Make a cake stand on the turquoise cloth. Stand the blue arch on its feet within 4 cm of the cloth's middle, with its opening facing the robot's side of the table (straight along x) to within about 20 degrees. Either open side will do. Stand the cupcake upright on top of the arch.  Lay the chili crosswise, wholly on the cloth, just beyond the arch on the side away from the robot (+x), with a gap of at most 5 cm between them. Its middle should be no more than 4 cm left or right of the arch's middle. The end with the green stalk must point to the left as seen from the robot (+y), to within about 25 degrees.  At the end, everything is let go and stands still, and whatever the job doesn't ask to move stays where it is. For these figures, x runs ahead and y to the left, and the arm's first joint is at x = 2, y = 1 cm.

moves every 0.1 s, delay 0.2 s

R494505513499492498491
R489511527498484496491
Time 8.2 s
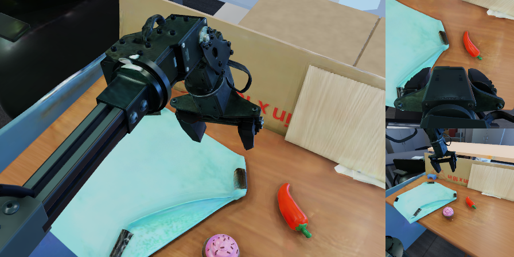C550 R511601328526595515408520533051

R490509521499487497495
R490512521498486497500
R488512527498482495500
R483515532498480496500
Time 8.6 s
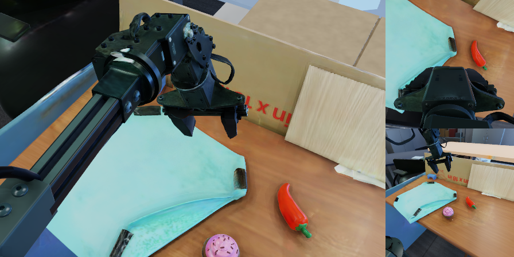C550 R507604334526595518404523517043

R482516533498480496500
R483516532498481496500
R483516532498481496500
R483516532497480496500
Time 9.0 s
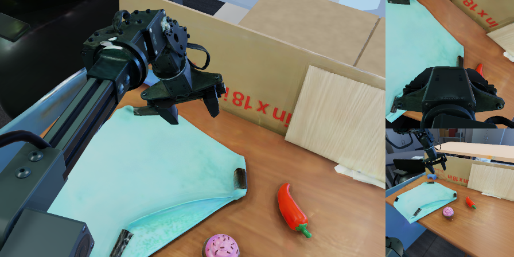C550 R500609346525594523404528491043

R483516531497480495500
R483517532498481495500
R483518531498481496500
R483518532498480496500
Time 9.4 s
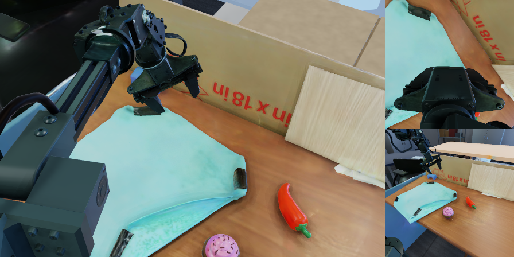C550 R493615360524593527414533462043

R483518531498481496500
R481519531498482497500
R480520531498482498500
R487514520499489500500
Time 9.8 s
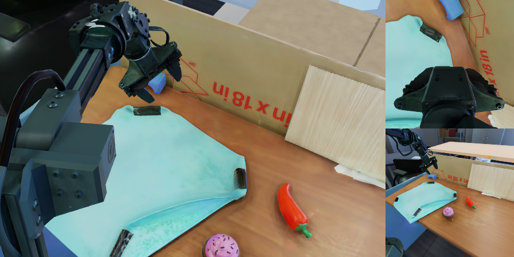C550 R486621371521593531429536440043

R489514520499488499500
R488516524499484497500
R490514519500489498500
R490516515499491499500
